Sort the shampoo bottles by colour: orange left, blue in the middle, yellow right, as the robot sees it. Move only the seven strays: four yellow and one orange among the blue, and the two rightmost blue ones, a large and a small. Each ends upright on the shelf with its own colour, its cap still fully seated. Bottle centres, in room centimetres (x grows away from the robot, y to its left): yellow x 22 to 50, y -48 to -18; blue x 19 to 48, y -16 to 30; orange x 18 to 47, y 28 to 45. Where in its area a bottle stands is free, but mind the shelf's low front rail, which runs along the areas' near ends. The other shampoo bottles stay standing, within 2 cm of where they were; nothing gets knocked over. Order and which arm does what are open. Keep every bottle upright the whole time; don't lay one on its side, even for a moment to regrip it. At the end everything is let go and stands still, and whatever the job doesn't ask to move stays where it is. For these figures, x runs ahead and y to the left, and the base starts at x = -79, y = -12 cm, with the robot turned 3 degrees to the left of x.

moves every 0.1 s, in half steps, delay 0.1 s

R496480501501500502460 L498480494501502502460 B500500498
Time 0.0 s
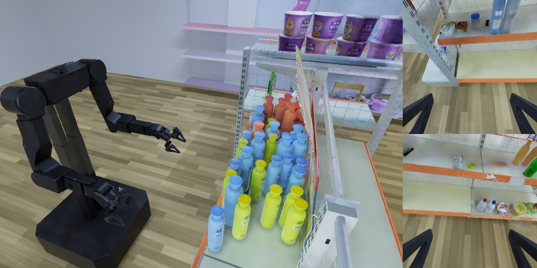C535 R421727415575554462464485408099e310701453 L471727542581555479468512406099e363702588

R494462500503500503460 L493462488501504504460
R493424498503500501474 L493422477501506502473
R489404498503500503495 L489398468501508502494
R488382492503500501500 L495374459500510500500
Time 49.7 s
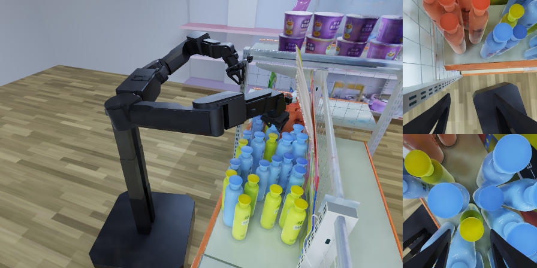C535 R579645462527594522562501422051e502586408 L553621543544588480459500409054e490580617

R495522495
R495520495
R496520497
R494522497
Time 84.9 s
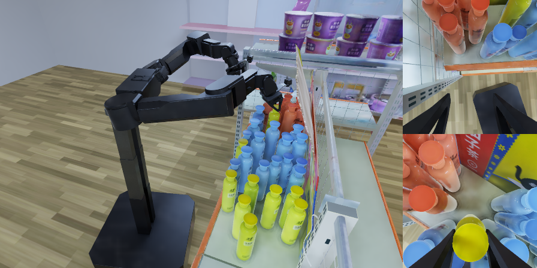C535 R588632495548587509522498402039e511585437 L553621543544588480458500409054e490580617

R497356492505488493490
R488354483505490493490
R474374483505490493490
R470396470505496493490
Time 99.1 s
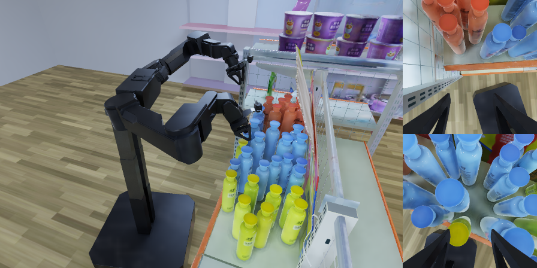C535 R546639445553584502504499400053e483590383 L553621543544588480458500409054e490580616

R489510526
R490510528
R490510528500494500500
R491506521
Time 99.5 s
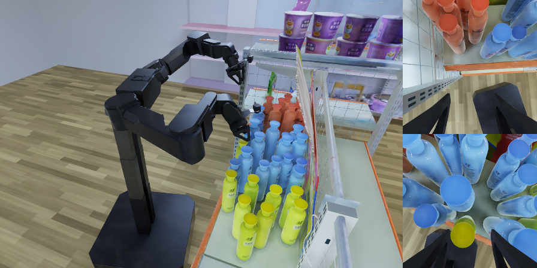C535 R546642448553585502504499400053e486591385 L553621543544588480458500409054e490580616

R491502519500494502500
R492498515
R494498515
R494498513
R494498513
R493498511
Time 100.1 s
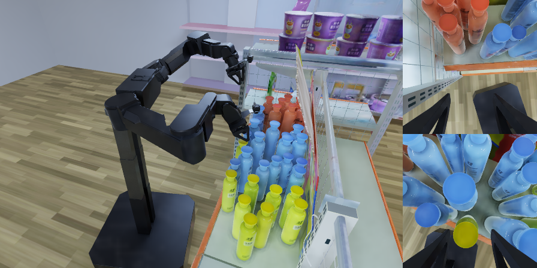C535 R545642449553585502505499400053e486592385 L553621543544588480458500409054e490580616

R497498508
R499498504
hold
hold
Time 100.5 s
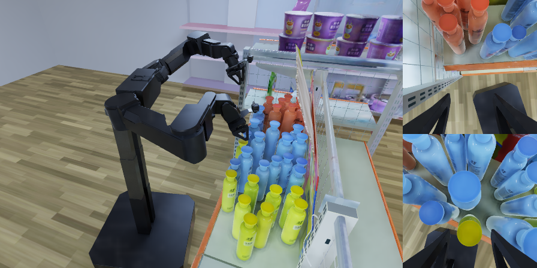C535 R545642450553585503507500400053e487592386 L553621543544588480458500409054e490580616

hold
R498514500
R498528500
R496538503
R496538501
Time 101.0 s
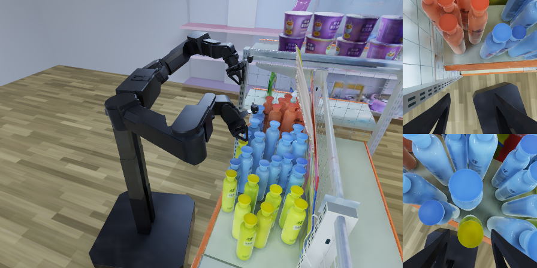C535 R544645450553585504507500400053e487593386 L553621543544588480458500409054e490580616

R498528500
R498524498
R498522498
R500522498
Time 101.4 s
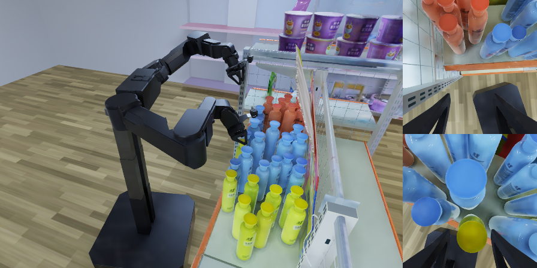C535 R544649451553585504507500400053e488596386 L553621543544588480458500409054e490580616

R500522498
R500522498
R500516498
R500512498
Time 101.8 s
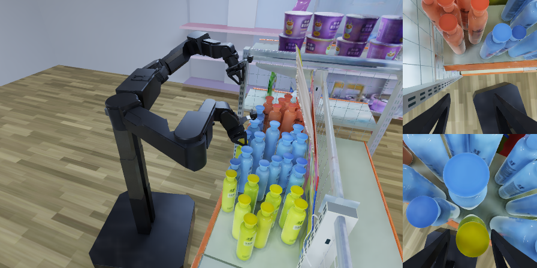C535 R544651451553585504507501400053e489598386 L553621543544588480458500409054e490580616

R500508498
R500508498
R500508498
R500508498
R500508498
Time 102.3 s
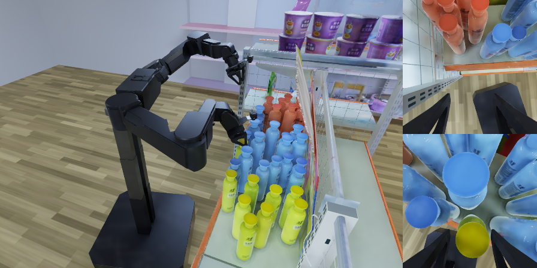C535 R544652451553585504507500400053e489598386 L553621543544588480458500409054e490580616

R500506498
hold
hold
hold
R500502500502500500460
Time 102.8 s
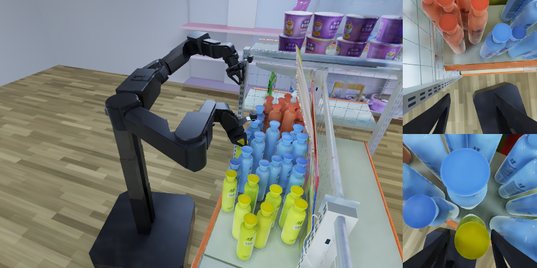C535 R544652451553585504507500400053e489599386 L553621543544588480458500409054e490580616

R500500500502500500460
R500500498500500500462
R500500498500500500463
R500498498500500500463
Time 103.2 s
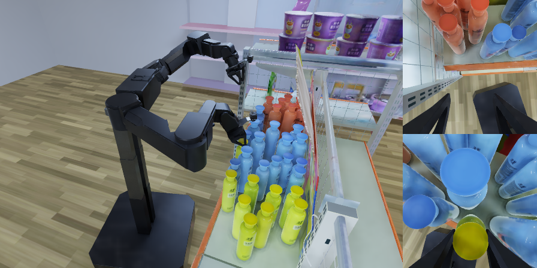C535 R544652451553585504507500400039e489599386 L553621543544588480458500409054e490580616

R505484495
R511470494
R513456494
R515440494501504494490
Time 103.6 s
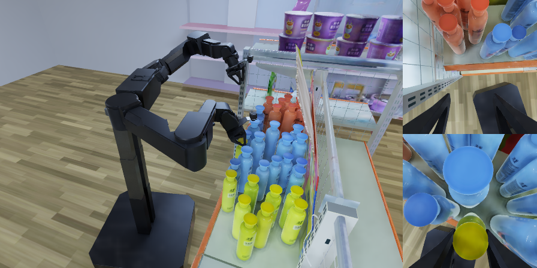C535 R544652451551586504508500400039e489598386 L553621543544588480458500409054e490580616

R515452494501504494490
R514466496501502494490
R511476494
R511476494
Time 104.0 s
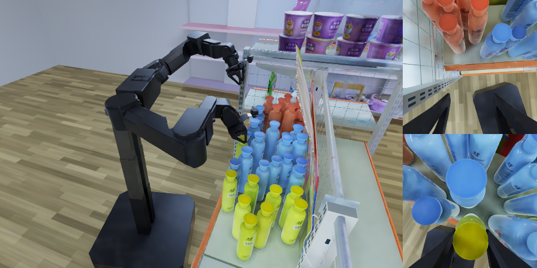C535 R544648451551586504508500400039e488595386 L553621543544588480458500409054e490580616

R512476496
R512476496
R510482497
R506490497
R502496500
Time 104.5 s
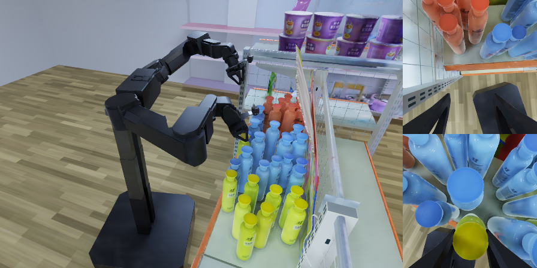C535 R545646450552585504507500400039e488594386 L553621543544588480458500409054e490580616

R502496500
hold
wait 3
R479500491
R459498483
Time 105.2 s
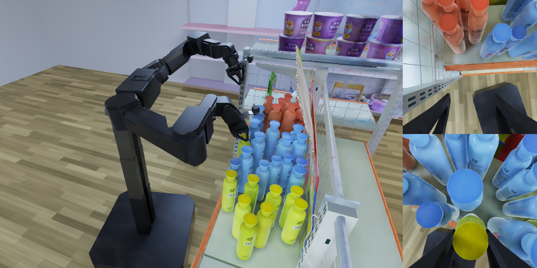C535 R545645450553585504507500400039e486594385 L553621543544588480458500409054e490580616

R442498476
R437500478
R434500477
R436500474
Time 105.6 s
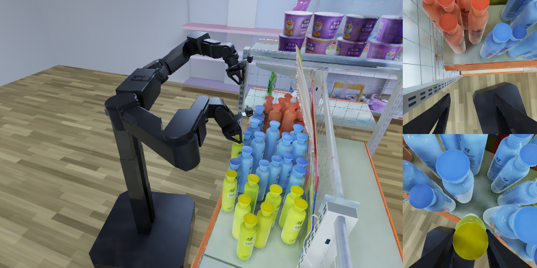C535 R537644445553585503506500400039e481594380 L553621543544588480458500409054e490580616

R439500468
R443500465
R444502461
R446504459
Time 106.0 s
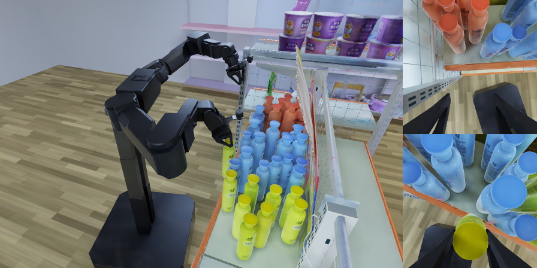C535 R527644438553585504506501400039e471594373 L553621543544588480458500409054e490580616

R447506455
R449506454
R455506452498502502490
R459506449
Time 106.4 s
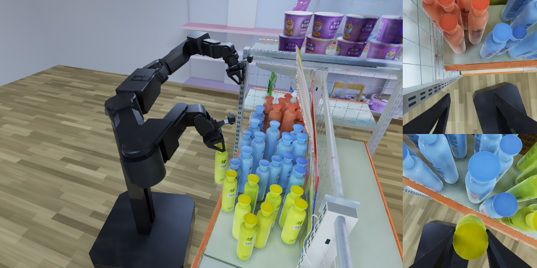C535 R519643430553585504506501400039e456594366 L553621543544588480458500409054e490580616

R461506449
R462506443498504500490
R468506442
R470508445500504502490
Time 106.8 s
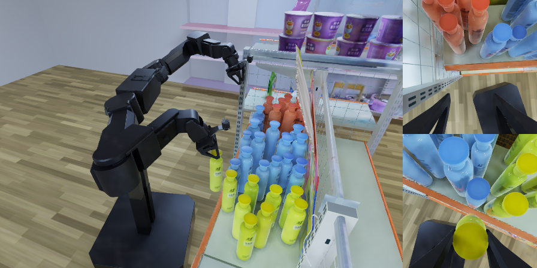C535 R512643418554584503506500400039e438597361 L553621543544588480458500409054e490580616

R476506439500506502490
R483504434500508502490
R488504429500510502490
R493504430500510502490
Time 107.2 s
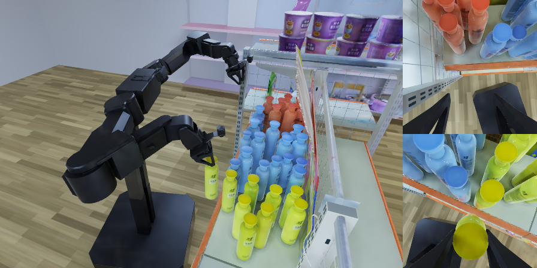C535 R508642407553585503505500400039e424600360 L553621543544588480458500409054e490580616

R499504430500510500490
R503504431500510500490
R507504430500512502490
R509502430498512502490
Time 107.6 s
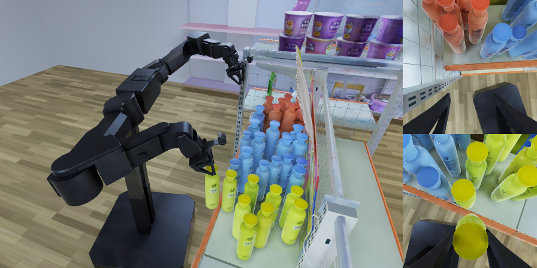C535 R509642395554584501500501400039e415602360 L553621543544588480458500409054e490580616

R511502430500512502490
R511504430500512502490
R511508430500512502490
R513510432500510502490
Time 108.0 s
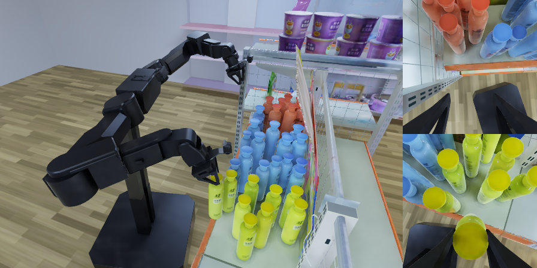C535 R512641384554584498495500400039e413603360 L553621543544588480458500409054e490580616

R511518432500510502490
R511524432501512504490
R502524455499510506490
R501532466499506504490
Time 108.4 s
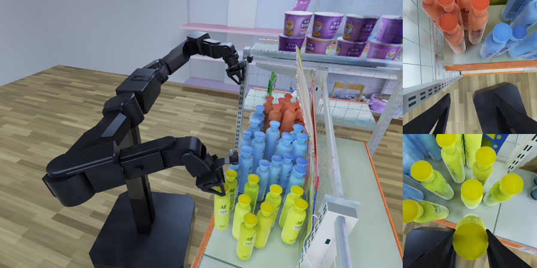C535 R515641373554584494489500401039e413603360 L553621543544588480458500409054e490580616

R503540475501502504490
R500544468501504508490
R497536478501504508490
R497536490501502506490
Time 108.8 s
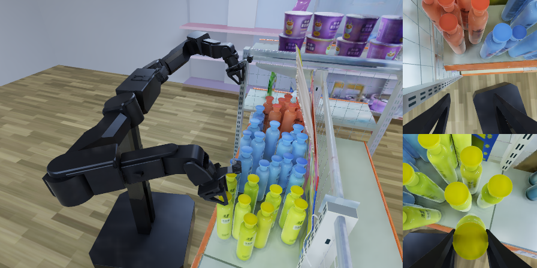C535 R517645368554584494488501401039e413603360 L553621543544588480458500409054e490580616

R496536499
R492538497499500508490
R492538499499500508490
R494536499
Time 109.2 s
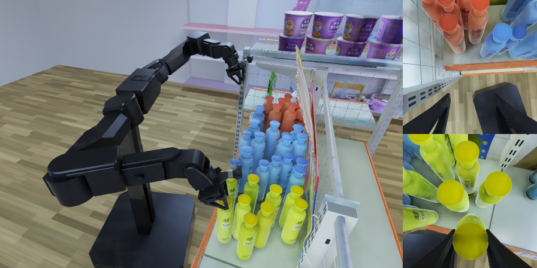C535 R517648367555584494488501401039e414603360 L553621543544588480458500409054e490580616

R494534497
R494532497
R494528499
R492524501
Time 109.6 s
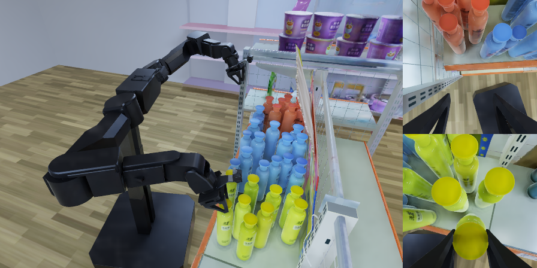C535 R517650367554584494487501401039e414603360 L553621543544588480458500409054e490580616

R494520501
R494520501
R494520501
R492520501
R496512501
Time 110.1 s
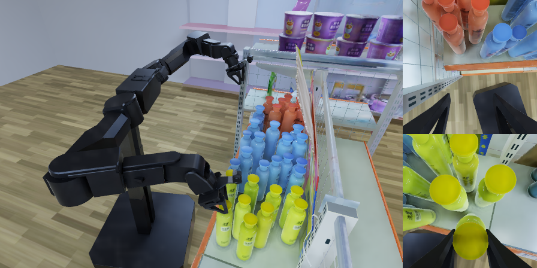C535 R517652367553584493487500401039e414603360 L553621543544588480458500409054e490580616

R498508502
R498506502
R498504502
R498504502500500500516
R498504502500500500516
R498504502500500502515
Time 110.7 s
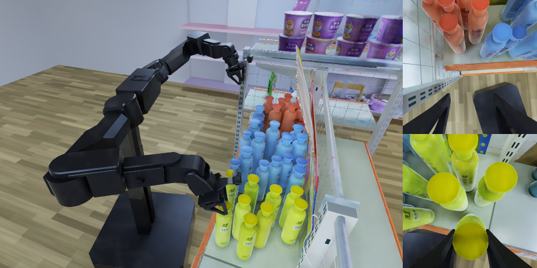C535 R517653367553585493487500401050e414603360 L553621543544588480458500409054e490580616

hold
hold
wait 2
R500476502
R502454502
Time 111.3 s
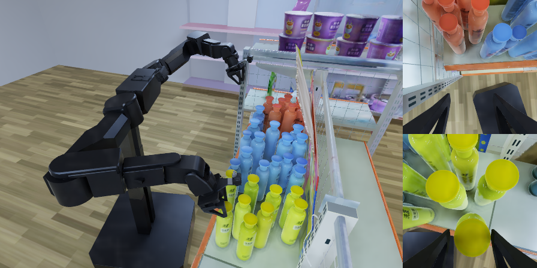C535 R515653367550586494487500401053e414603360 L553621543544588480458500409054e490580616

R503416506
R499390510499498492500
R489382522499498490500
R480388529499498492500
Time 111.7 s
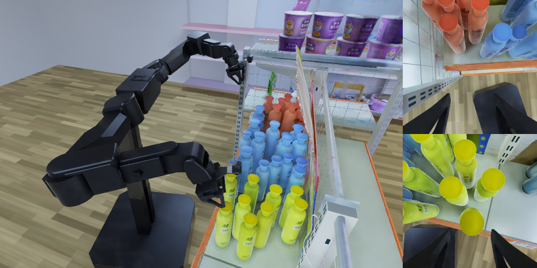C535 R513637368549587493486500401053e412603360 L553621543544588480458500409054e490580616

R478404531499498492500
R479420525499500492500
R488454518
R499476510499496494500
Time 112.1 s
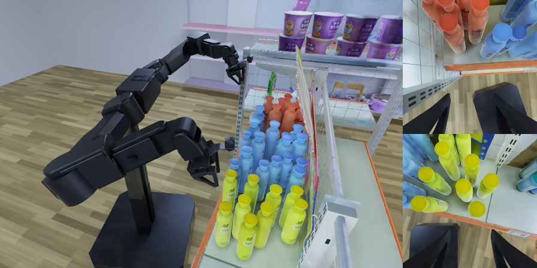C535 R509623372551586493486500401053e411603360 L553621543544588480458500409054e490580616

R501492504
R500492502
R500492502
R500492502
R500492502
R500494502
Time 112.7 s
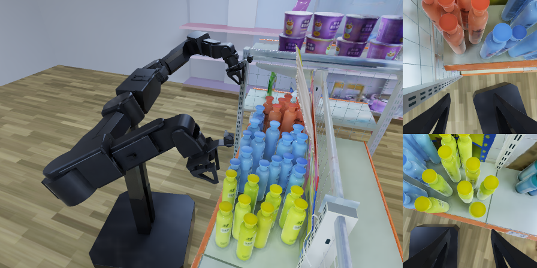C535 R509623372552585493487500401053e410603360 L553621543544588480458500409054e490580616

hold
hold
hold
hold
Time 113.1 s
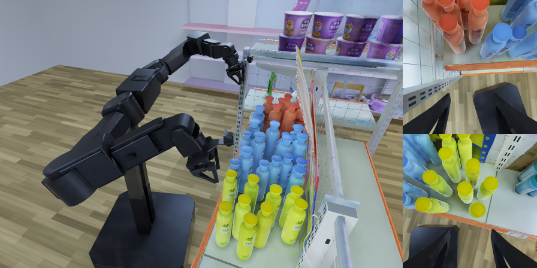C535 R509622372552585493487500401053e410603360 L553621543544588480458500409054e490580616

hold
hold
hold
hold
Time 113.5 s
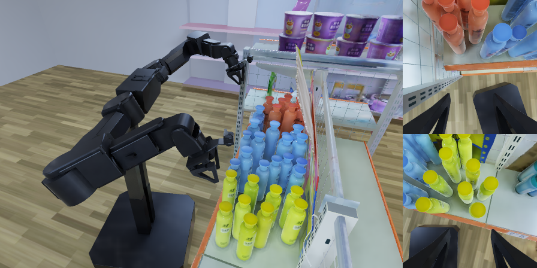C535 R509622372552585493487500401053e410603360 L553621543544588480458500409054e490580616

hold
hold
hold
hold
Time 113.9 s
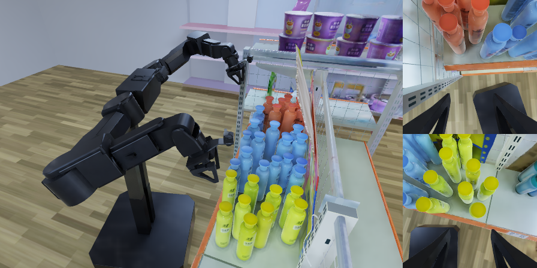C535 R509622372552585493487500401053e410603360 L553621543544588480458500409054e490580616

hold
hold
